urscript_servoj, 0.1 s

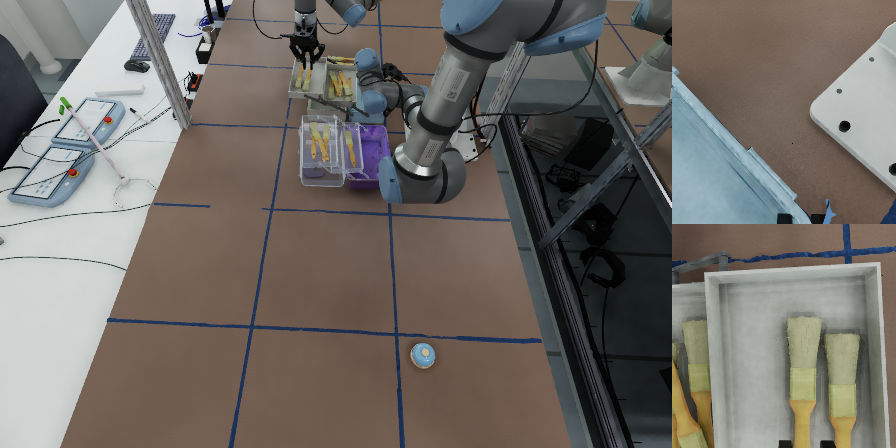R joints 43 -54 97 -97 117 -30, 512 -193 153, 0 0 -100, 100 -8 0, 22. L joints -17 -133 -88 -111 -121 51, 208 -54 56, -32 -30 -90, -69 72 0, 16. Camera 380 1118 1009, 0 -56 -83, -100 -3 2
servoj([0.7590, -0.9368, 1.6954, -1.7012, 2.0437, -0.5167]) # right
rq_move(191) # right
servoj([-0.2904, -2.3151, -1.5370, -1.9396, -2.1148, 0.8983]) # left
rq_move(209) # left

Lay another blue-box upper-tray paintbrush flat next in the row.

servoj([0.7375, -0.9505, 1.6394, -1.6255, 2.0310, -0.4952]) # right
rq_move(192) # right
rq_move(255) # left
